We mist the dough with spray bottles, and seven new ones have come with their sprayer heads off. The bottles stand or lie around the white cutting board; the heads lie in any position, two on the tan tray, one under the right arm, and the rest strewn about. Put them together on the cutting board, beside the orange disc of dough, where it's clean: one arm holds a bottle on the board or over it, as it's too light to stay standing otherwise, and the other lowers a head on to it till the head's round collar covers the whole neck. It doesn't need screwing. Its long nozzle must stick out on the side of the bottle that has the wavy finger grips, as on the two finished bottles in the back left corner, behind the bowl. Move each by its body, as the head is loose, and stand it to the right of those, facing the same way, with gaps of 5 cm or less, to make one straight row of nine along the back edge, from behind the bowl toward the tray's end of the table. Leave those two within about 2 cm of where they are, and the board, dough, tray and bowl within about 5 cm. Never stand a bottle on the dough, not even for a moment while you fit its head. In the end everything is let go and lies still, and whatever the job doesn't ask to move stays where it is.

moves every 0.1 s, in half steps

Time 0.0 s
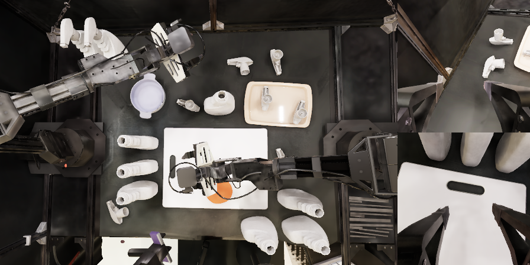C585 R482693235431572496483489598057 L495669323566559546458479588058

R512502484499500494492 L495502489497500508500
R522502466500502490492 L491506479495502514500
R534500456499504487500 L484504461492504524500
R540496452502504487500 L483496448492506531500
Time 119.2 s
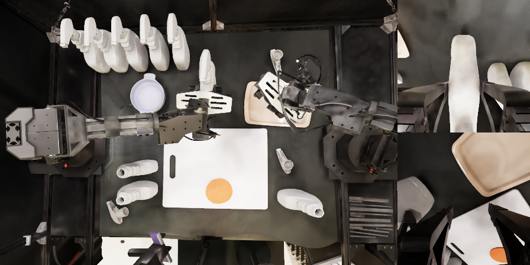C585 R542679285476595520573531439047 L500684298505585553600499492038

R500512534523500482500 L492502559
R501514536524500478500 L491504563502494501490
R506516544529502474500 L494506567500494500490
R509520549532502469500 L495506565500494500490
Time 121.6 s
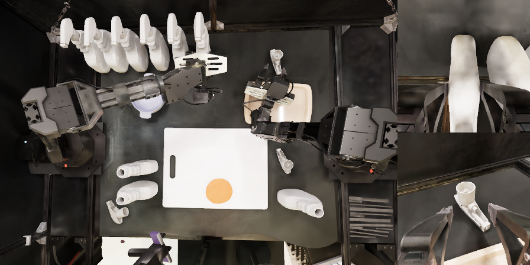C585 R557699317528520594596503471047 L497692325501584554600499500038

R498514499509486487500
R497508498506490492500
R495504496504494495500
R492500494
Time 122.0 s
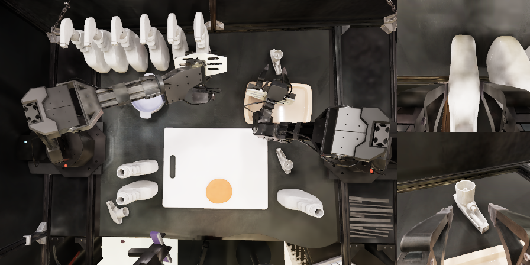C585 R558700317526515595597500474047 L497692325501584554600499500038

R494500495
R494500495
R491500496
R495500496
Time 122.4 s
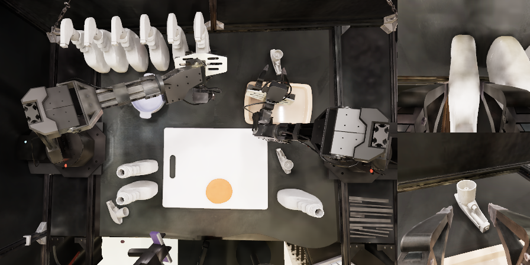C585 R557700317525515596597500475047 L497692325501584554600499500038

hold
hold
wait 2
R501506516502498501500 L501500498500500500514
R505510534503496502500 L500500500500500500512
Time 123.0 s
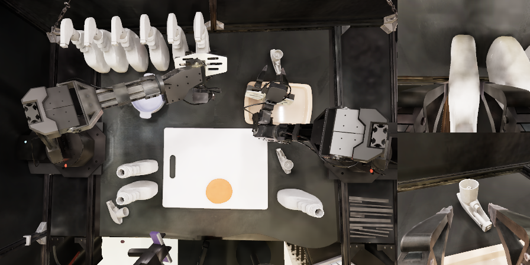C585 R556700317522514596597500477047 L497692325500584554600500500043

R510510547 L500500500500500500511
R519508556
R518506550 L501482488
R514504542 L499464477
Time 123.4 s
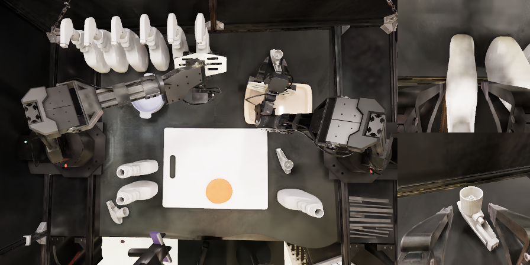C585 R558702325522513597598500478047 L496692325499584554600501501049

R508504526 L501440464501500498508
R505502514 L508420454502502497508
R503500507 L503420441504506498505
R503498507 L499424433506510499500
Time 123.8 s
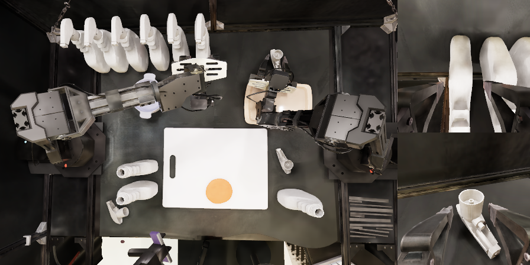C585 R559702327521514597598500478047 L495683318498584554600502500057

R504498505 L494436436506510502500
R502498504500502503495 L490446431506512502500
R499498504500502503495 L487450426508514503500
L487452429509514501500
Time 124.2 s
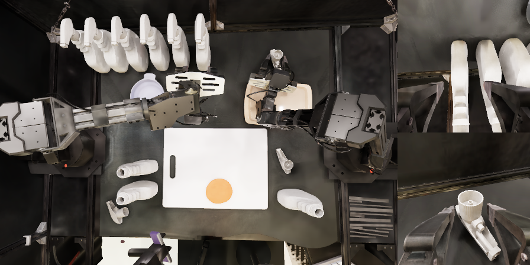C585 R559702327522514597597501478043 L494674306500582558600504493057

R499500502500500500460 L488456425507516500500
R502500501500500500460 L486456423507516500500
R500500500500500500471 L487458426507516500500
R500498500500500500471 L485462425507518497500
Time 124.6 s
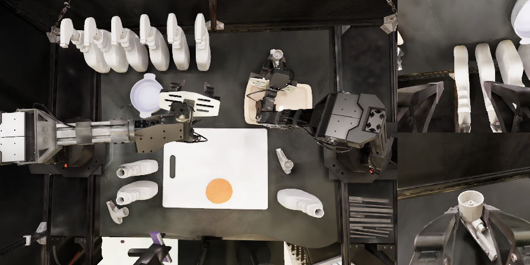C585 R559702328522514597597501478030 L492668295504580560599505486057

R500500500500500500471 L484462424507520497500
L484462427507518497500
L481466427507518497500
L478468425507520497500
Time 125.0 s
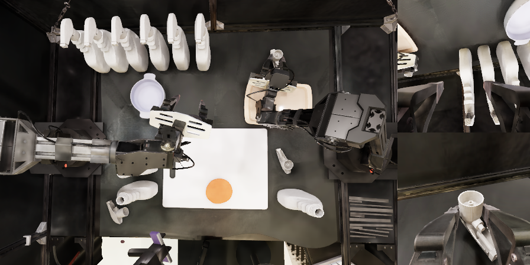C585 R559702328522514597597501478030 L489662281513577563596505474057

L478468425507520497500
R500484500 L477468426505520496500
R500470500 L472472426505522496500
R500460500 L472474430505520496500
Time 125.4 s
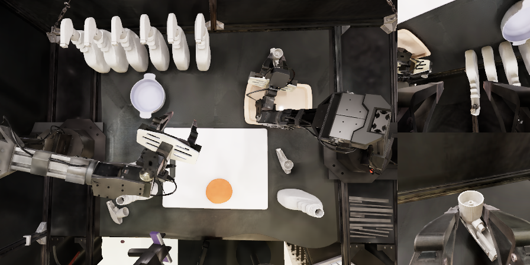C585 R559699328522514597597502478030 L485657268523575563593503463057

R499454494501496491490 L470476429505522496500
R497448490503492482490 L467476429505522496500
R495448486504490478490 L466478431504522495500
R490452483506488475490 L463480431505524494500
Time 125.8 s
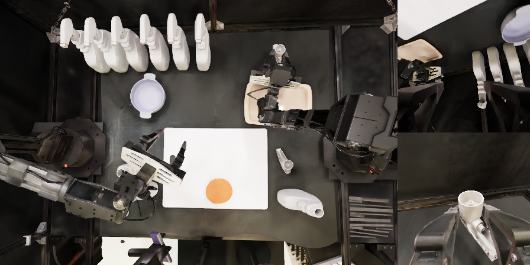C585 R559691327520510597598492480030 L480652255533572561587501451057

R485456479507486473490 L459484431505524494500
R485458479507486473490 L459486433504524495500
R484460478508486471490 L455488436504526495500
R484462478508486471490 L453490436504526495500
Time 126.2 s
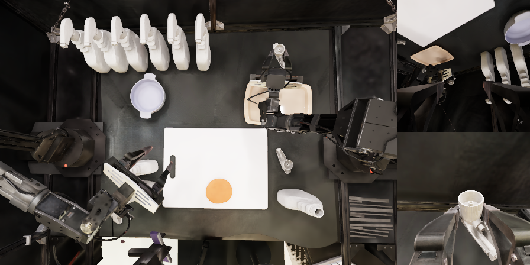C585 R556684325514504599596476487030 L472649243545570556579498439057

R484466478507488473490 L454492437504526495500
R482468477508488471490 L450494439505528494500
R482466477510488470490 L446498441505530494500
R482468477508488471490 L447502444504528495500
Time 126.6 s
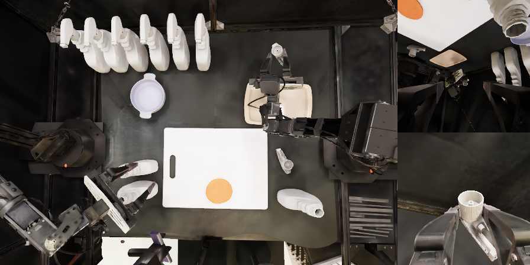C585 R554678322509497600591460491030 L463647233557567547567495426057

R483470475508488471490 L445506446505530494500
R480468473510488470490 L442510448505532494500
R482472474509490474490 L448510452504530495500
R482470474512490474490 L447516457504530495500
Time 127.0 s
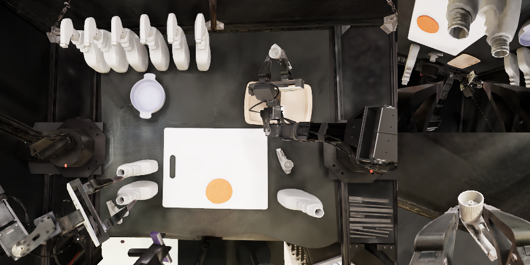C585 R552673319502491600583445493030 L453647224567565536553493415057

R480470473512488469490 L441522459503532492500
R483474475510490475490 L450522464505530494500
R481472472512490474490 L449528465506532492500
R478470469513488468490 L445538470506534492500
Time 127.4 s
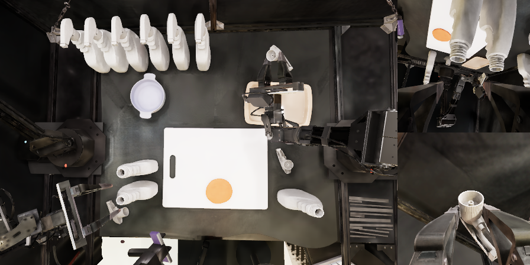C585 R549668316495485599572431493030 L443651218576561523536490407057

R482474474510490475490 L454532474506528495500
R480474470512490474490 L456540478507530493500
R476470465515488466490 L454552482510532490500
R481478472510490475490 L466540483507524493500
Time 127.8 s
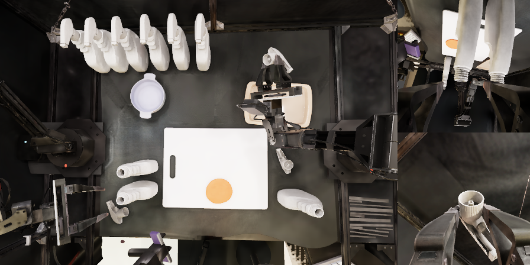C585 R546664312488480597560421491030 L436657215581558511520490403057

R478476469512490477490 L474542488510522493500
R477474466514490471490 L480548498509520491500
R481480472512490477490 L482540497510518493500
R481482472511490478490 L487536498510516493500
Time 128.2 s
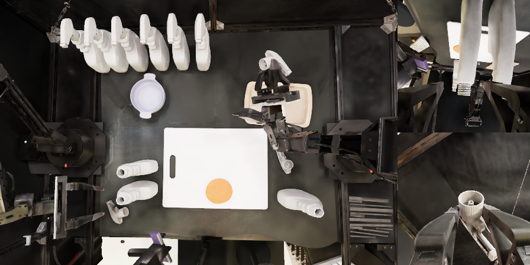C585 R542660308479475595547412487030 L431664214584554502507492401057

R481482472511492478490 L489536502510512493500
R482482470510490480490 L489536502510514493500
R483488475508492486490 L493528500509510494500
R488492482507494490490 L496524502508508496500
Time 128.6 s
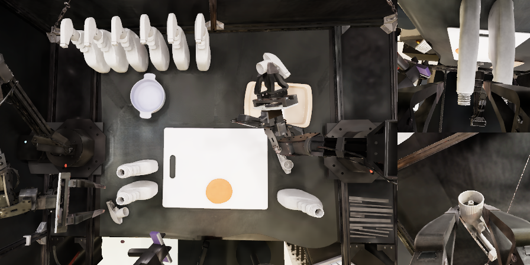C585 R540657305474473593538409484030 L430668214585552498501493400057

R490494483504494491490 L499522504509506494500
R492494484504494491490 L498522503509506494500
R490496483504494491490 L496522502509506494500
R492496484503494492490 L498522503511506495500
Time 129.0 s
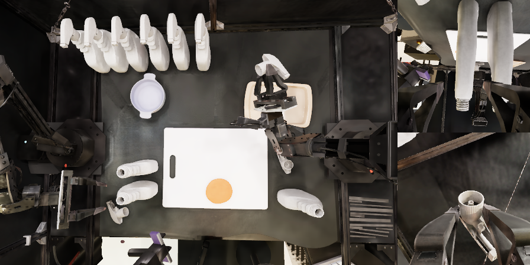C585 R539656303471472591533407482030 L429671215586551497499495400057

R492498484503494492490 L498522503511508495500
R492498487502494494490 L499516502508504496500
R494500491 L500510500507504497500
R496502492 L500508500507502497500
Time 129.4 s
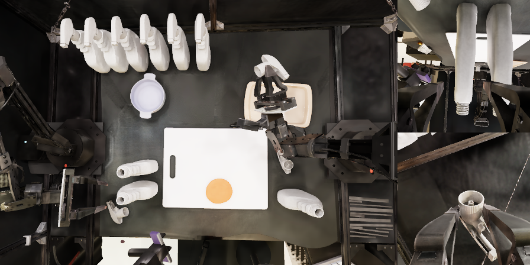C585 R538655302469472591531407482030 L429673215586550496497496400057

R496502492 L502506501507502497500
R496504492 L500504500507502497500
R497504493 L500506500507502497500
R497504493 L500504500507502497500
R498502496
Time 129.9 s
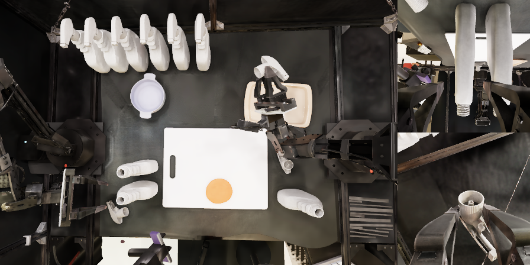C585 R538655302468472590531407482030 L429673215587550496497498400057

hold
hold
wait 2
L520512500
L540522499
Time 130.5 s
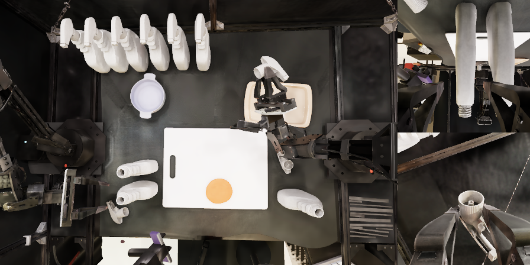C585 R538655302467472590531407482030 L430674215587549495495499400057

L553530502
L558532502
L552530500
L547526500
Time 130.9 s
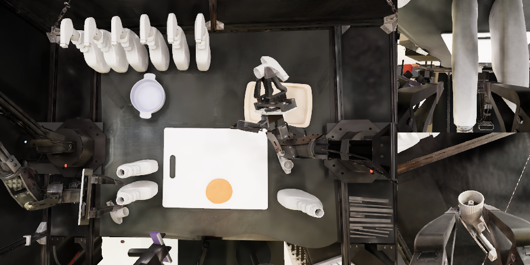C585 R538655302467472590531407482030 L439679215587549496496500400057

L527516500
L513508502
L504502501497498500494
L502500504497496500494
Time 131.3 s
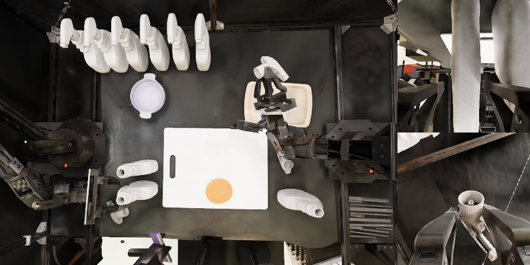C585 R538655302467472590531407482030 L442681214587549496495501400055

L502500504
L502500504
L502500504
hold
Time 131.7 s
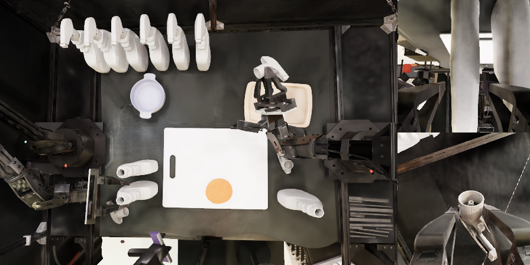C585 R538655302467472590531407482030 L442681215587549497496500400051

L500500500499500502460
L500500500500500500460
L500498500500500500462
L500498500500500500465
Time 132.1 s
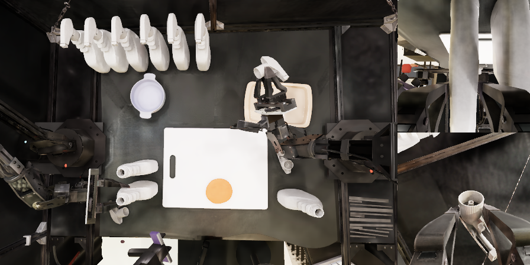C585 R538655302467472590531407482030 L442681215587549497497500400036

L500498500500500500465
L500498497500502500465
hold
hold
hold
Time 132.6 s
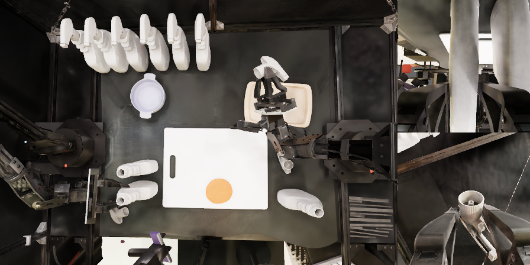C585 R538655302467472590530406482030 L442681215587549497496500400036

hold
L501478498
L503458500
L520440490495496494490
L538434481491494489490
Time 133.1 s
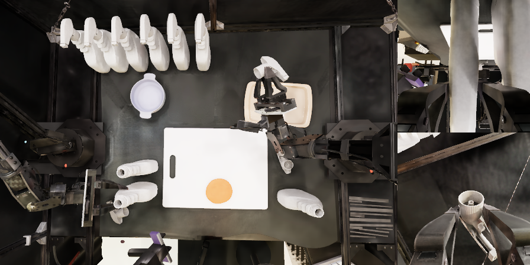C585 R538655302467472590530406482030 L443676215587549496496500400036

L544436477492496487490
R495498496504500495490 L550440475492498487490
R490494493506498492490 L557442469493502485490
R488492489508496489490 L556448471495502486490
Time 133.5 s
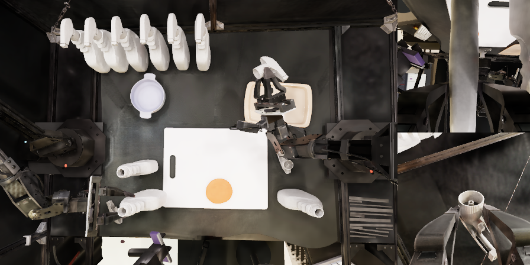C585 R537655301466471590528406480030 L453665211591541496497496400035

R482486484512494484490 L560448472497504488490
R478482479514492481490 L566448471498506489490
R478482479514492481490 L565454475500506490490
R478478476515492479490 L568456478500510490490
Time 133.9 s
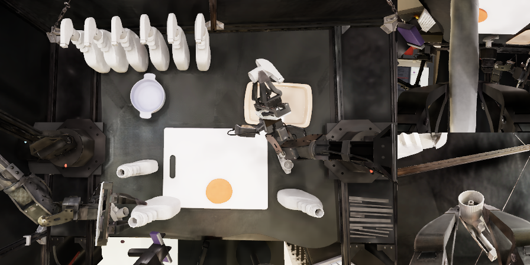C585 R533653298459469586517405474030 L463658207593536493494496400035

R476476472518492476490 L572456478503512490490
R476476472518492478490 L570458482503512492490
R477478471518490478490 L574464487505514494490
R476476468519490477490 L579468490508518496490
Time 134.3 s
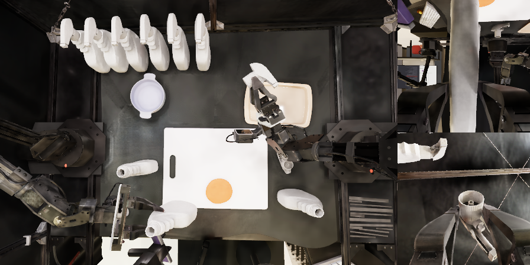C585 R529650294450466580505407464030 L476653204593533487486501401035

R477478471518492478490 L575470495508518496490
R475478467520492480490 L575476502510520497490
R474476464522492476490 L577482506513524499490
R479478468520492480490 L568484512513522499490
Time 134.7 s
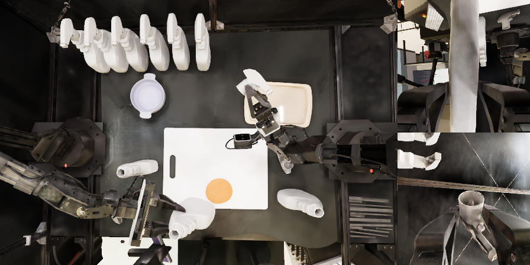C585 R525646288442465573493412453030 L489652206591535478474508404035

R477478464521492478490 L564490524513526502490
R474478461525492476490 L563498533515530506490
R479480468520494482490 L549500531513524507490
R479482465520492482490 L538504543510526507490
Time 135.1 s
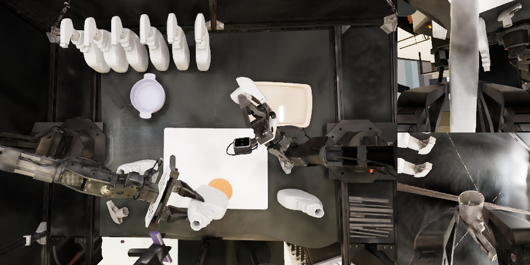C585 R521644283434464566484421441030 L498655212585542468458516410035

R475478460524492478490 L530508547510532507490
R479482465520494482490 L526500546503524507490
R479482465520494482490 L517502555500522507490
R477482461521494481490 L508506557500526507490
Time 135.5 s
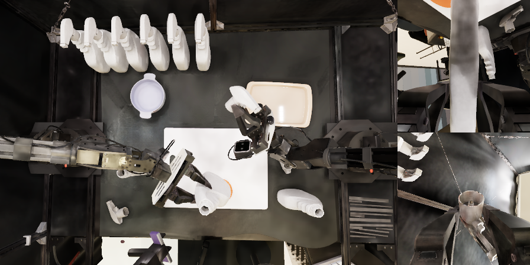C585 R517642277427465559477432431030 L502659221575550457443516420035

R477482464520494482490 L505506561498524506490
R475480462522494484490 L500506564495520506490
R472480460524494480490 L493508564494520505490
R475482462522494484490 L492504559492516504490
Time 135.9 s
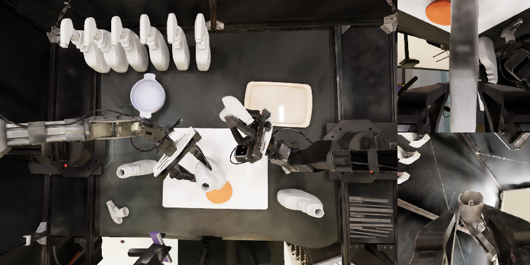C585 R513641271421468552471445422030 L501664233566553447432511427035

R473482456526492482490 L493508561488510503490
R468484449529492477490 L493512561486508502490
R462486443532490473490 L495516555487506501490
R460488439532488473490 L498518548489504502490
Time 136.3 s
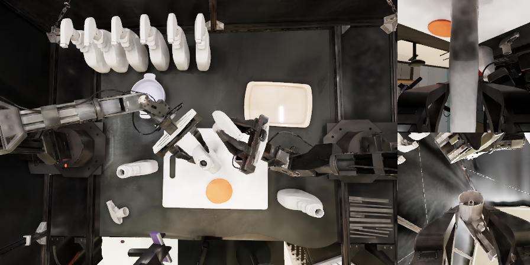C585 R508641262413474542468465412030 L499670243561553440428504430035

R460494439532488473490 L501518533490500500490
R462496443530490475490 L502514524491498499490
R473494458522492484490 L503504512495498496490
R477492466518492488490 L503506507
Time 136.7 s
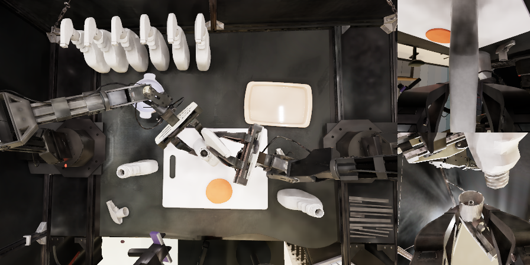C585 R503643254408481533469484406030 L499674248560551439428502430035

R480492470517494490490 L500508503496498499490
R480494470517494490490 L500508503
R483494473513494492490 L500506503
R487494481509496494490
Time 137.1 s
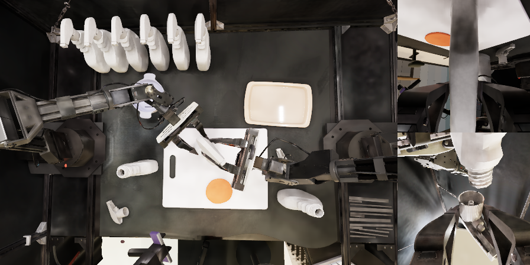C585 R500644250405485529472494404030 L499677249560551439428501430035

R489496485507498497490 L500500500
R489500487507498497490 L498504499
R489502487508498499490 L498506499
R489504487510498497490 L498506499
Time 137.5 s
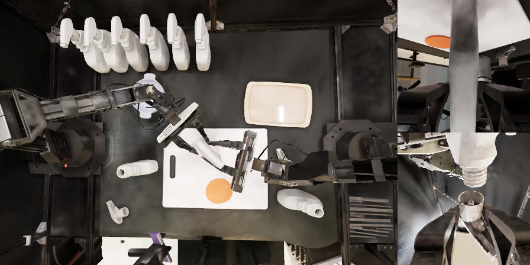C585 R499646248405487527473497404030 L499679249560551438428501430035

R489502487508498499490 L500506500
R491496491
R495490494 L498494499
R495490494 L498494499
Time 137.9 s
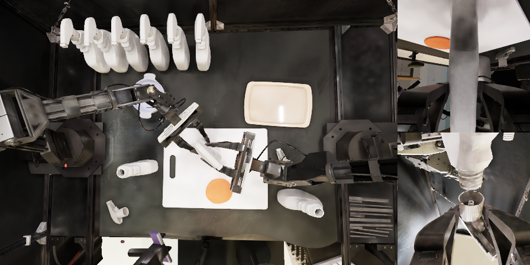C585 R499647248404488527473499404030 L499680249561550438429500430035

R496488495 L498494499
R495488494 L500494497
R495488496 L497494498
R496490495 L497494498
R498496499 L497494498
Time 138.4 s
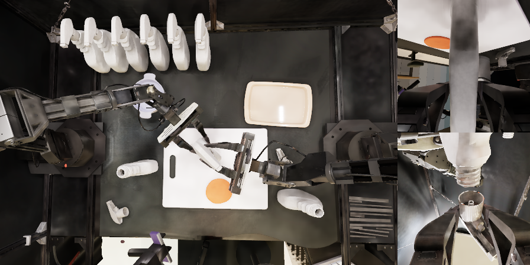C585 R498646247404487526474500404030 L499680249561550438429500430035

L498494499
L500496497
L501494498
L503494500
L503494500
L503496500
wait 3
R500506503499498502490
R499512504
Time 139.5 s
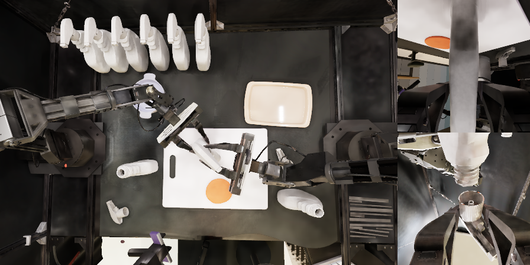C585 R498646246404486525475500403030 L499680249561550438429500430035

R499510504500498503490
R503516510500500503490
R505518511499500504490
R505518511
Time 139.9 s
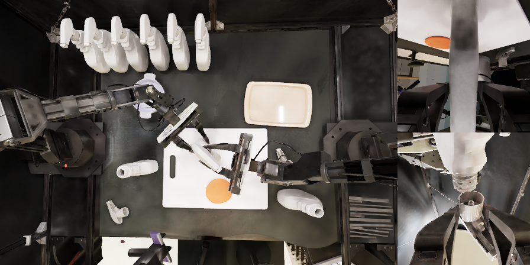C585 R498647246404483524476499403030 L499680249561550438429500430035

R505518511
R505522511
R506522509
R506522509
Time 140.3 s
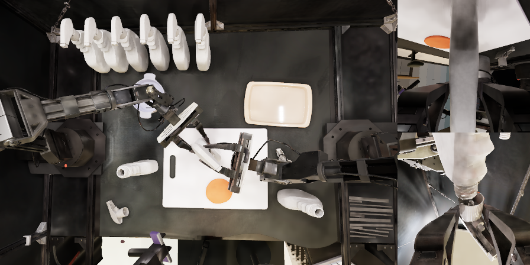C585 R498649247404482524476499403030 L499680249561550439429500430035

R506524509
R506522509
R504524508
R503524510
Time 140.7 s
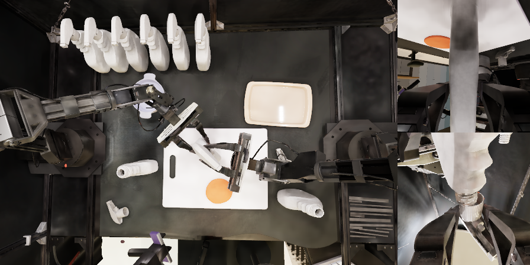C585 R498652247404482524476499403030 L499680249561550439429500430035

R504522508
R506522509
R506524509
R506522509
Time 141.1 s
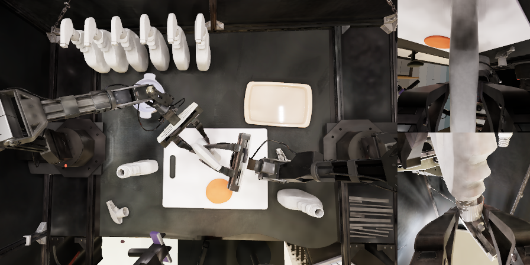C585 R497654247405481524476499403030 L499680249561550439429500430035

R506526509
R506530509
R506532509
R506526509
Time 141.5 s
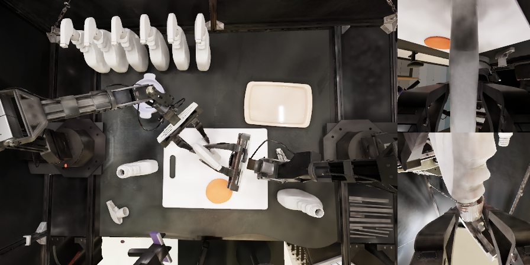C585 R498654247405479524476499403030 L499680249561550439429500430035

R506524509
R506522509
R505524511499500494490
R506522509499500494490
